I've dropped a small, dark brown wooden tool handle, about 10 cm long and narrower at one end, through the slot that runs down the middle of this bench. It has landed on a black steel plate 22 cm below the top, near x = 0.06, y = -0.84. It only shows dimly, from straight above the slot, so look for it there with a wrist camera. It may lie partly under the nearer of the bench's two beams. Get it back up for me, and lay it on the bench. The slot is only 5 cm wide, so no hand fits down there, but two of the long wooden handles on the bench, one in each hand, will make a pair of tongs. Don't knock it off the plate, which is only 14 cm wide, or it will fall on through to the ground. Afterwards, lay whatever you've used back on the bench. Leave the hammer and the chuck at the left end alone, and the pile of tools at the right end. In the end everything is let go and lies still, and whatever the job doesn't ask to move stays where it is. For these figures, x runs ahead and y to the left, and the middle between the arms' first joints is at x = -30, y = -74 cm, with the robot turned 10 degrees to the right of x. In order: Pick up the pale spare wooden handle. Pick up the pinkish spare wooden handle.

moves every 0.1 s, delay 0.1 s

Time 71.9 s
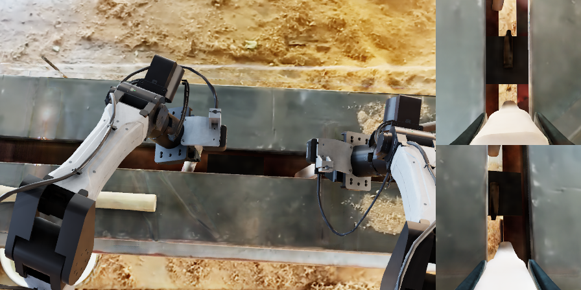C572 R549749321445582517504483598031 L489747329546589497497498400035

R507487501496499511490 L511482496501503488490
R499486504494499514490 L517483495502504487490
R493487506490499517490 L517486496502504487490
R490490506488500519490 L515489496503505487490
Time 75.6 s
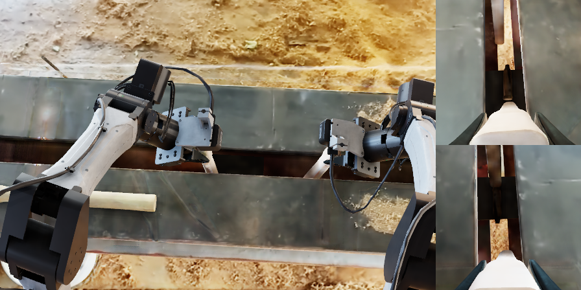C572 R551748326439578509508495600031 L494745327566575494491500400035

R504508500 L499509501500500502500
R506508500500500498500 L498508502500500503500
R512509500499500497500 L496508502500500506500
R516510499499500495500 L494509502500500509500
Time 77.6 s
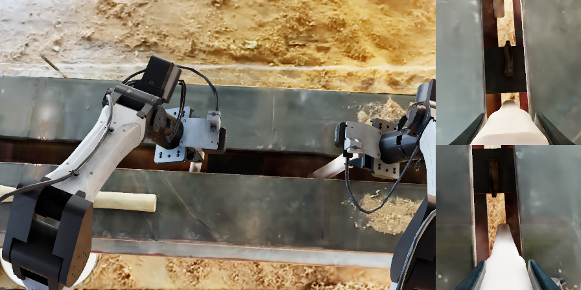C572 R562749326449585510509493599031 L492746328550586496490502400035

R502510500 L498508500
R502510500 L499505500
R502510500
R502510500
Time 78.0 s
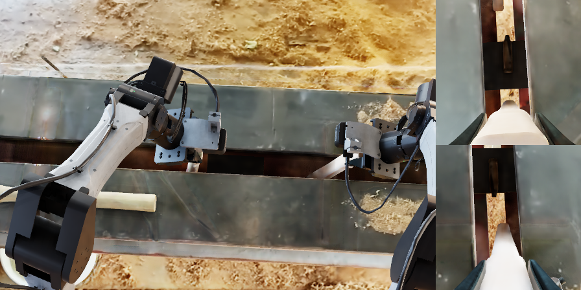C572 R562749326449585510509493599031 L491749328548588496491500400035

R502510500
R502510500
R502510500498499501490 L501499500500500499490
R501510500
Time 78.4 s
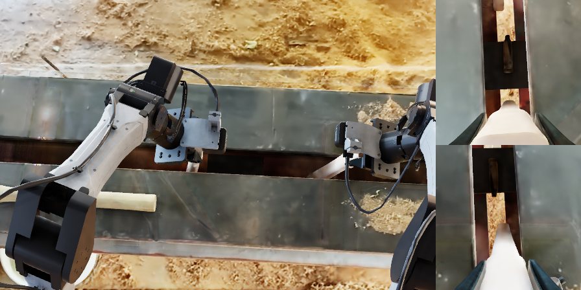C572 R562749326449585510509493599031 L491748328548588496491500400035

R501510500
R502510500
R502510500
R501504500 L497494499500500498490
R501497500 L493489499500499496490
R502491500 L492484499500499494490
R502486501 L492479498501500493490
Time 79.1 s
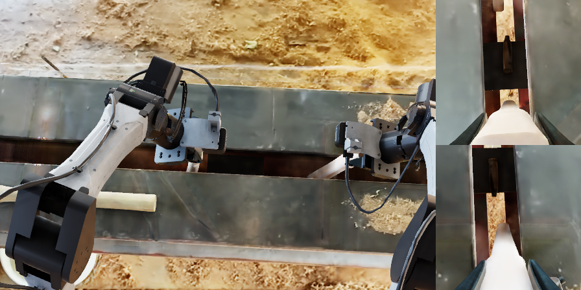C572 R562749326449586510509493599031 L491748328549587495491500400035

R497486500497499503490 L496478497501500492490
R490486500497500506490 L502478496502501491490
R480490500496500508490 L509482495501502491490
R474493501494500509490 L512487495501502491490
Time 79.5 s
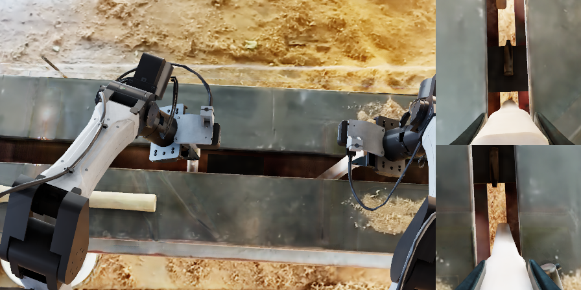C572 R564748326454588509508494600031 L490745328553585496493499400035

R467497500495500509490 L513491497501501491490
R465499499495501510490 L513493498501501491490
R472498498496502510490 L511495497500501493490
R475500497497502510490 L510497496500501493490
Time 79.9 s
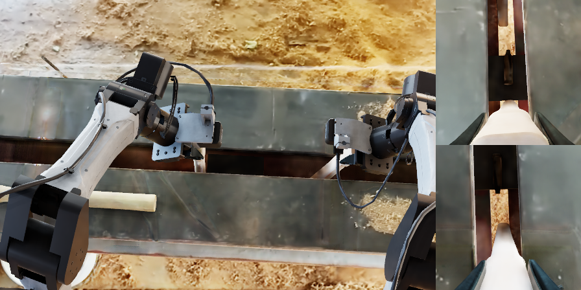C572 R559749326454589506506497600031 L492744329558582495493499400035

R476499497498502510490 L508499495499501493490
R475499495499502510490 L507501495499501493490
R476496496499501510490 L505501495499501494490
R478493498500501510490 L503501496499500494490
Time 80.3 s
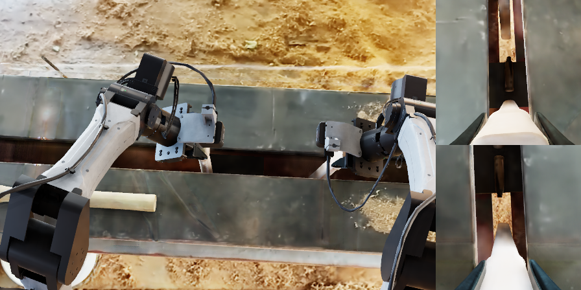C572 R556753326454589505507498600031 L494744328561579495492500400035

R479489501501501510490 L501502496499500494490
R478490500500501510490 L500503496499500494490
R479488498499501510490 L500501496499501494490
R480488498499501510490 L501500498500500495490
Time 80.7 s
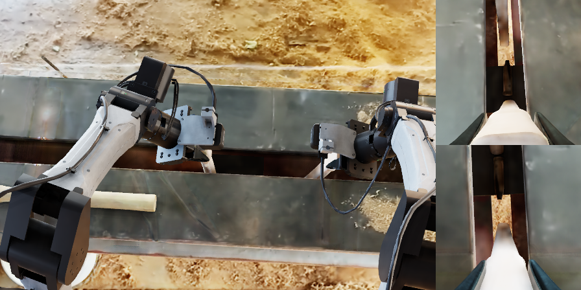C572 R554755326454589505508498600031 L494745328563578494492499400035

R481488497499501510490 L501500499500500496490
R482488497499501510490 L500500498500500497490
R483487496499501510490 L500500497499500497490
R483486497499501510490 L500500497499500497490
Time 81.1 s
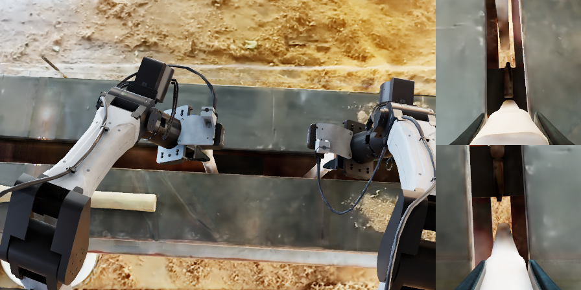C572 R552756326454589506508498600031 L495745328564577495492500400035

R484485497499500510490 L500500497499500497490
R484485497499500510490 L499500498
R484485497499500510490 L499498499
R485485497500500510490 L500497500
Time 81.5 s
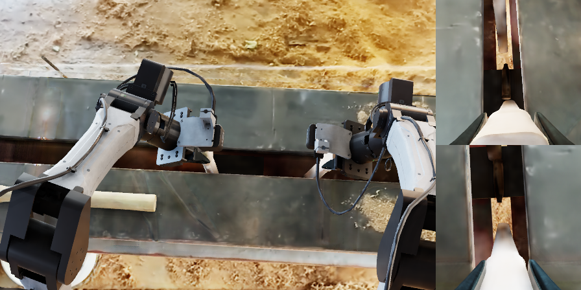C572 R552756326454588505508498600031 L495745327565576493492499400035

R488486498500500508490 L500498500
R491488500501500506490 L500498500
R494491501501500504490 L500498500
R497494502 L500497500
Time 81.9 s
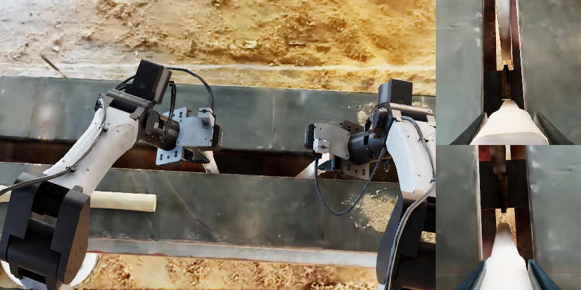C572 R549754325449586504508500600031 L495745327566575493492499400035

R499497503 L500498500
R501498503 L500498500
R502499503 L500498500
R502500502 L500498500
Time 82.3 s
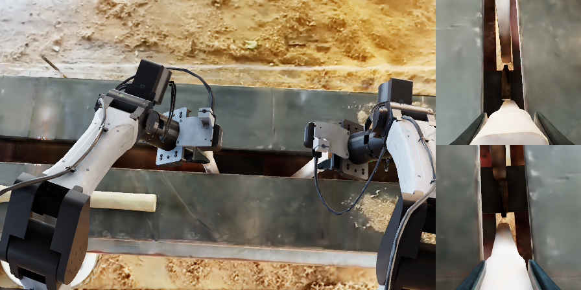C572 R548752325446584505508500600031 L495745327566575493492499400035

R501501501 L500498500
L500498500
hold
hold
hold
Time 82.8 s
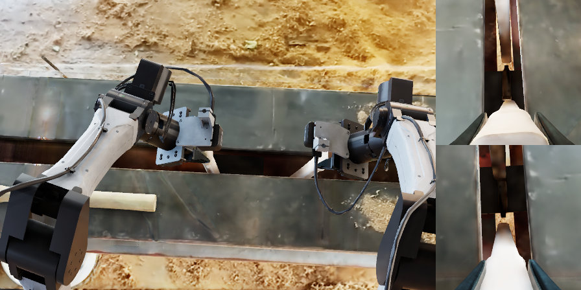C572 R548752325446584505508500600031 L495745327566575494492499400035

hold
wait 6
R500501499499501500490
R499500500 L499500501501501500490
R498500500498501501490
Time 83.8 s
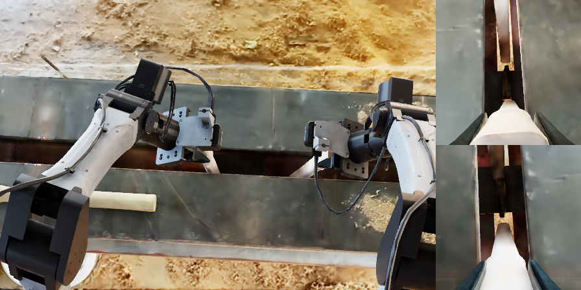C572 R548752325447584505509499600031 L495745327566575494492499400035

R496500500 L500500501502502500490
R496499500
R495499500
R496499500
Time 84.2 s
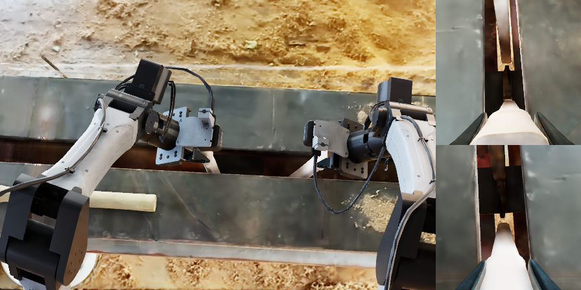C572 R548752325446584505509500600031 L495745327566575494491500400035

R497499500
R498499500
R498499500
R498499500
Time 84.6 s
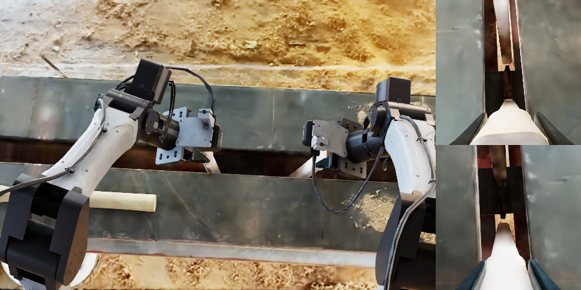C572 R547752325446584505510500600031 L495745327566575494490501401035

R498499500
hold
hold
hold
hold
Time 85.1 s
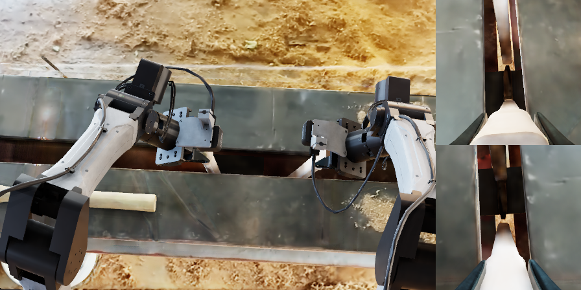C572 R547752325446584505509500600031 L495745327566575494490501401035

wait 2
R498500501 L503500502499499500490
R497500501 L506500502498498500490
R497500500500499501490 L507499502
R496501500 L507500501498499499490
R497501500501500502490 L505502500498499498490
R498501500501500503490 L505502499498500497490
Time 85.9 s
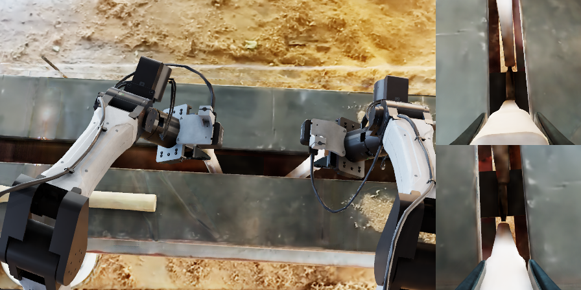C572 R546751326446584505509500600031 L495744328566575495491502400035

R499501500501500504490 L505502498498500496490
R500501499501500504490 L505502498497500495490
R500501499501500505490 L506501497497500495490
R498501499500499505490 L506501496497500494490
R498498499500499506490 L506499496496500493490
R498496499500499506490 L506497495496500493490
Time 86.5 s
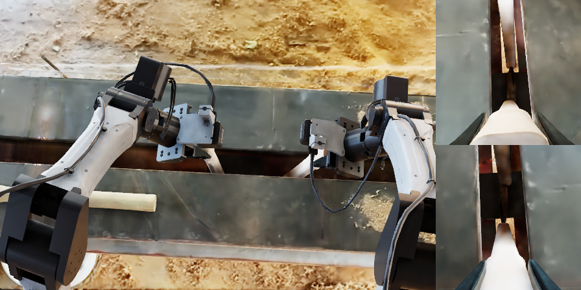C572 R546751326445583505509500600031 L495744329567574496491502400035

R495491498501499506490 L504492494496500493490
R491487498501498507490 L501487493496500493490
R484478497503497507490 L494477493495498493490
R478468496504495507490 L489468492495497493490
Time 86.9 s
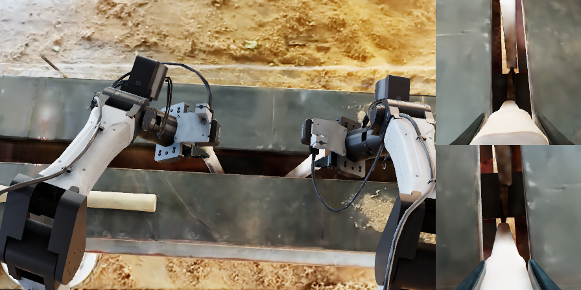C572 R546750325445583504509501600031 L495743329568573496492501400035

R474455493505494507490 L486454492496496493490
R471445490506493507490 L487443492497496493490
R476438496502495508490 L493434493498498493490
R482435501497496508490 L499430491498500493490
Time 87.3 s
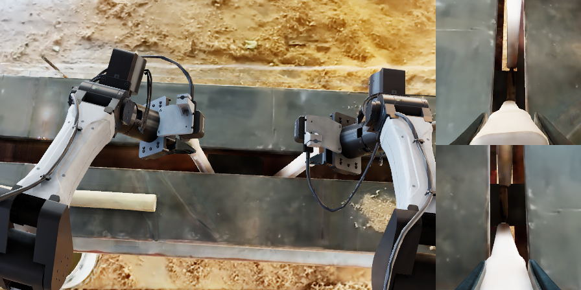C572 R541739324444582504504498600031 L487733329569572498499498400035

R487433503498498508490 L504427490499501492490
R488437497499498508490 L506427488500501492490
R488444482505497508490 L507426475507502492490
R487443471513497508490 L507425463513502491490
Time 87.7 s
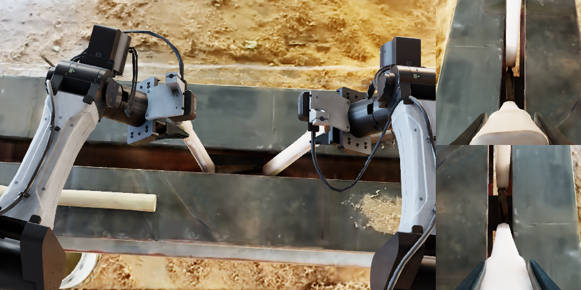C572 R540719327443582506503495600031 L486717330570571501501500400035

R487443460517497508490 L506429452517503492490
R487441454519497508490 L508437448518503492490
R488450462518497508490 L509452457516504493490
R488462470515497508490 L509466467513503495490
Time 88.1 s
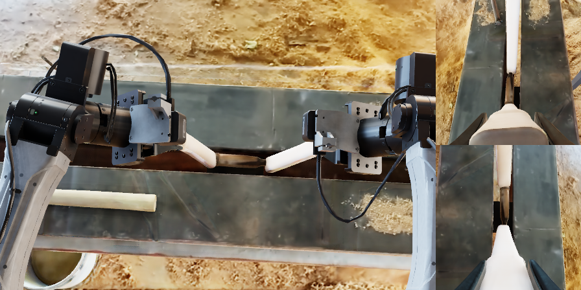C572 R538700314444581519502478598031 L485692315574566513501518402035

R488473475511497509490 L509476476510502496490
R489478476509496509490 L509480477509502496490
R489483469507497509490 L507485471507502496490
R488487463507497509490 L506488465507502496490
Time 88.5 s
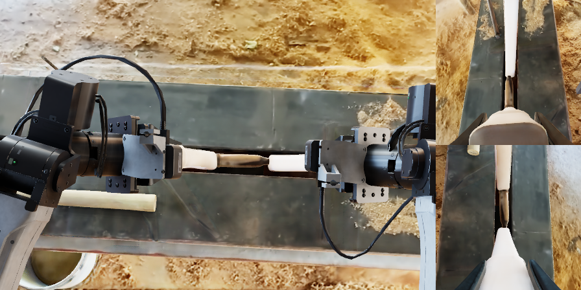C572 R537692305444578527502469595031 L485684304576562518500528404035

R488491468506497509490 L506493471505502497490
R489495468504497509490 L506497471504503497490
R489500469503497510490 L506502473503503497490
R490503476502497509490 L506504479502502497490
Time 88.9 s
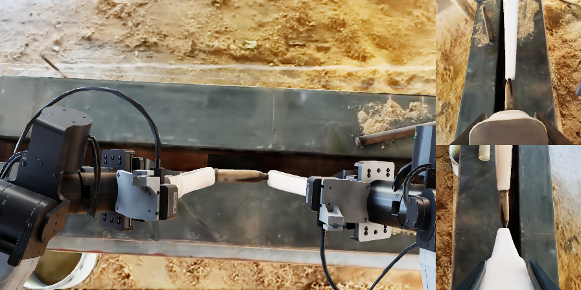C572 R537690292443577530503465594031 L485682293577561518498531405035

R490503479502497509490 L506504482502502497490
R490503484503497509490 L507504486502502497490
R491506491502497509490 L507507492502502497490
R492506497501497509490 L508506498501502496490
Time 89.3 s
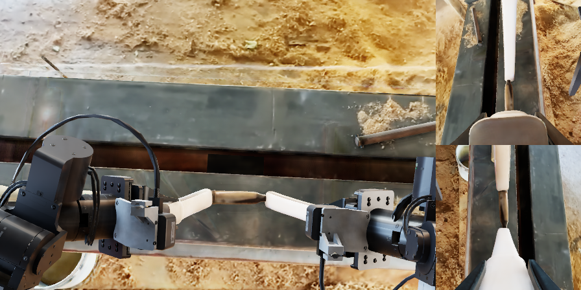C572 R536693284442576529504467594031 L485686284578561516497529404035

R492503504502497509490 L507502506502501496490
R493502507502497508490 L508500509503501496490
R493501507502497507490 L507498509504501497490
R494501507502498505490 L507498509504500499490
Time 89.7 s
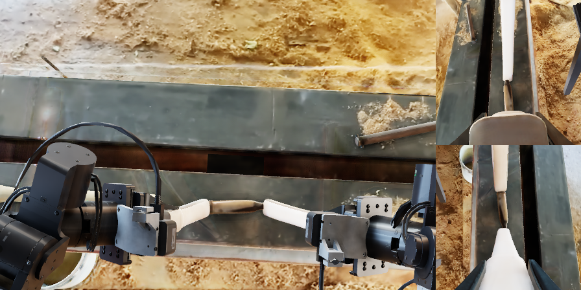C572 R536695282441576528505468595031 L485688283577562515496527404035

R494501507502499504490 L506498509504500501490
R494502507502499502490 L506498509503499503490
R495498505 L505495507504498504490
R495496503503500500490 L504490505505498504490
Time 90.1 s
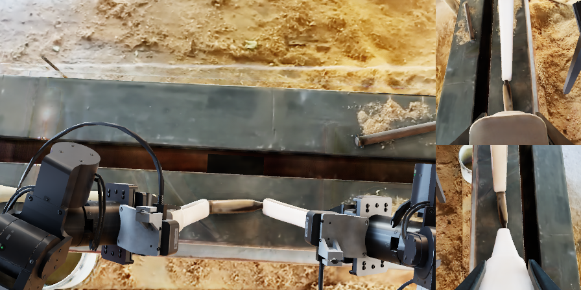C572 R536695283441576528505468595031 L485689283576563514496527404035

R496489500505500499490 L503483501507498503490
R497482498507501498490 L503477498508498503490
R499484500507501498490 L503481500507498502490
R501491503505501498490 L500489503505497502490
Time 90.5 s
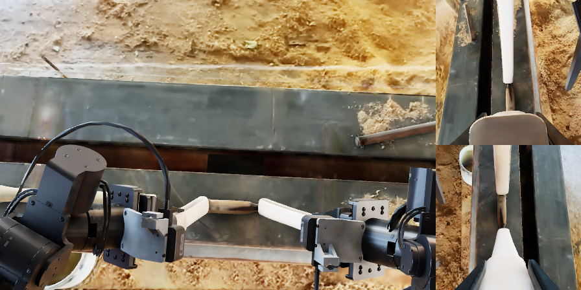C572 R534692281441575529504467594031 L487686282575564515494530405035

R503499505 L497498507503496503490
R503502507 L497501508503496503490
R503502508 L498500508503496502490
R503502508 L499499509503496502490
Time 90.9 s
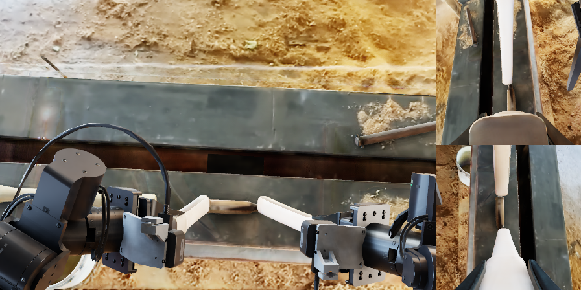C572 R534690280441574531504464593031 L487683280575564516494532405035

R503502508 L500498508503497501490
R503501508 L500497506503498501490
R503501506 L501497505503499500490
R502501503 L502497503
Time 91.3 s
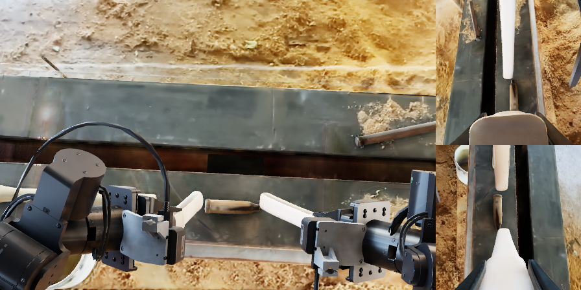C572 R534690281442575532504464593031 L486684282573565519496532405035

L502498502
hold
hold
hold
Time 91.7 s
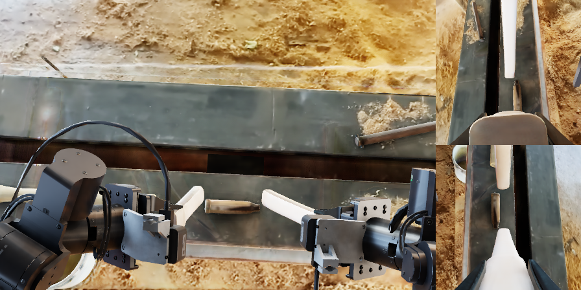C572 R534690282442575533504463593031 L486683282573565521496534406035

hold
R502493499501502498490 L497492506502498502490
R505487499503503496490 L495483512504496504490
R510482501503506491490 L489481523505493510490
R513481501502508487490 L482487529504490515490
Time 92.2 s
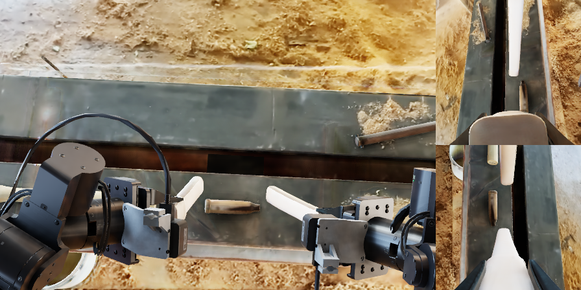C572 R535689282444575534504461592031 L487680284573564523497537407035

R516492503498510484490 L478508531501489521490
R519505505494511483490 L475526531498488525490
R523514508491512481490 L472536530496488527490
R524516510492512480490 L471536532496488528490
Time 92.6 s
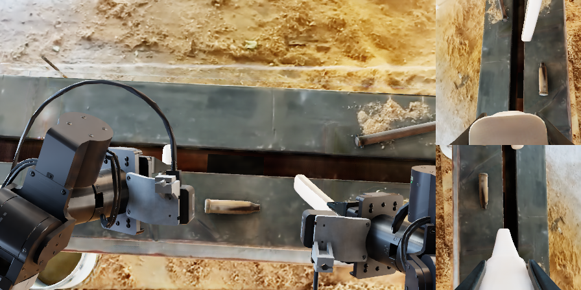C572 R538683283456580540504457590031 L485675295562571533501542409035

R520510507495510485490 L475525522498491521490
R520507507497510485490 L473521524499491520490
R521505508497510484490 L470519526500491520490
R518504508497509485490 L472516525500492518490
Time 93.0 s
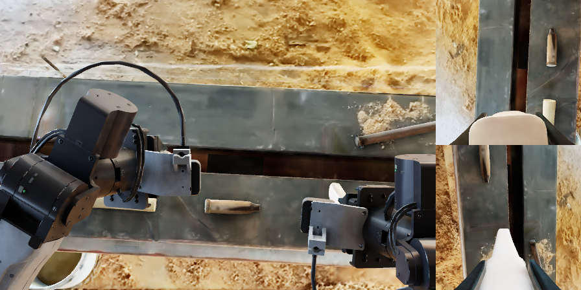C572 R543688286475589538505462593031 L480684305541584537502539408035

R519508510496510484490 L472523527498492520490
R520511510495510483490 L471527527497492521490
R519509509496509485490 L473524523497493520490
R520510510496509484490 L470526524496492521490
